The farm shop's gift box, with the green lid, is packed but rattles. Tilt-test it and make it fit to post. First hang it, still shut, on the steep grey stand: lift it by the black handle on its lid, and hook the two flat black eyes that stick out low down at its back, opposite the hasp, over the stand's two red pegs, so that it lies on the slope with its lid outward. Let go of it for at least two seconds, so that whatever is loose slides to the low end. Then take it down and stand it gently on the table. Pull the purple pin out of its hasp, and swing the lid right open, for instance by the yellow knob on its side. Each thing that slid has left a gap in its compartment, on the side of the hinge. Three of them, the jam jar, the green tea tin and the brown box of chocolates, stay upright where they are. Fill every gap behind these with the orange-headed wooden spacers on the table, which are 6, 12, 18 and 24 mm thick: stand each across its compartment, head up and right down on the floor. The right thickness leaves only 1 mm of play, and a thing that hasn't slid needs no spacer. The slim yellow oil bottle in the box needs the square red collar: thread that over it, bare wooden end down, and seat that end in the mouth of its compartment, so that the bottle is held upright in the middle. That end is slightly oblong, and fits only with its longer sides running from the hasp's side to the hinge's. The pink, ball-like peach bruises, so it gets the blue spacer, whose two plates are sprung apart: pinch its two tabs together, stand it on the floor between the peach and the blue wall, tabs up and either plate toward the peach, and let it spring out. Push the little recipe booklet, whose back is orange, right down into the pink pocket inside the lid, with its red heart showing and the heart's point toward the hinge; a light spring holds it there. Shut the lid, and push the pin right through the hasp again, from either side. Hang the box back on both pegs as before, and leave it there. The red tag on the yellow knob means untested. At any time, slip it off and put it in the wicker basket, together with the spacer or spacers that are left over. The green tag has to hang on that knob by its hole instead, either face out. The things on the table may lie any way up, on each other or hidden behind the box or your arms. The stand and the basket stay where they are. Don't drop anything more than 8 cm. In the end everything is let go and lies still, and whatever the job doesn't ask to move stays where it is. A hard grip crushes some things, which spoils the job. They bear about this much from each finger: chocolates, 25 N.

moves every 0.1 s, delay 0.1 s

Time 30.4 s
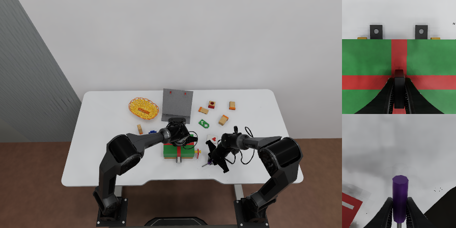C558 R549748333478597494546505411012 L511736356500596526600500500010

R498525502497499499490
R499513502
R498506503
R499502502
hold
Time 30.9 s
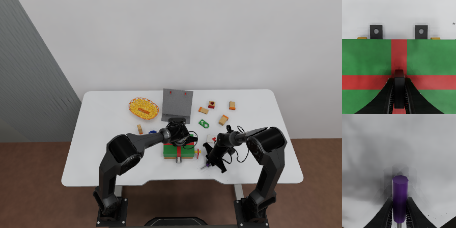C558 R549756334481598489549500413012 L511736356500596526600500500010

hold
R500501500500501500514 L500500500500500500524
R500501500500501500512 L500500500500500500524
R500501500500501500508 L499499500500500501517
L495497500
L494496500
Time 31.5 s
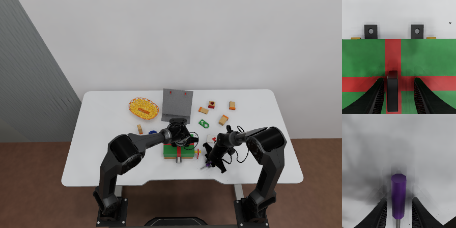C558 R549756334480597489549500413022 L513737356502596527600498500032

L495496500
L496496500
L498496501
L499496501
R502488500 L500486498
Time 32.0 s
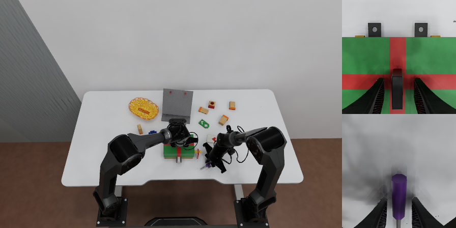C558 R549756334480597489548500412022 L511737355500597526600500500032

R504477502500501501500 L500475495
R500460507498508505538 L487466494501495499500
R495449510496514508538 L475462493501492499500
R482446520495521512524 L455467494501489499500
R471448527493526515506 L438475494500488500500
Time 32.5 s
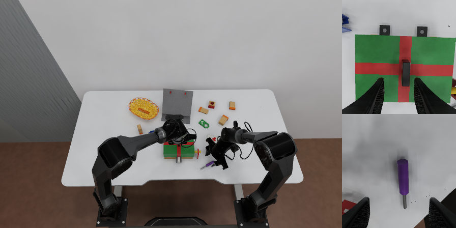C558 R549745337474596490539500408057 L507724354500596528600498505032

R469467527493526516500 L433483495500489501500
R473484523494525516500 L435488495500490500500
R482498515495519512500 L446494496500492500500
R488506510496514509500 L455499497500492500500
R494505506498508505500 L467504498500493500500
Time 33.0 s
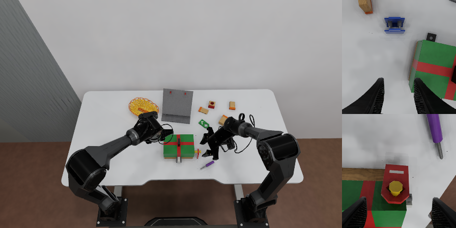C558 R539736345454588494505496400060 L481716352496595529598497522032

R497502503500503502500 L476507498500493500500
L488506500500496500500
L496504501
L500503502
L501503501
